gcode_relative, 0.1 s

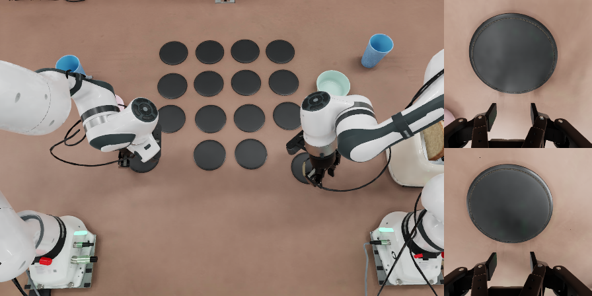R 180 -309 28, -33 -29 -90, 66 -75 0, 56. L 276 371 28, -2 44 -90, -100 -4 0, 56. Camera -90 17 1032, 36 1 -93, -1 -100 -2

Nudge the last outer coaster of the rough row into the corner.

T1 G91 G1 X-1.1 Y1.0 Z-2.4 A0.3 B0.3 C0.0 S56.1
T2 G91 G1 X0.4 Y-0.2 Z-3.3 A0.0 B0.0 C0.0 S56.1
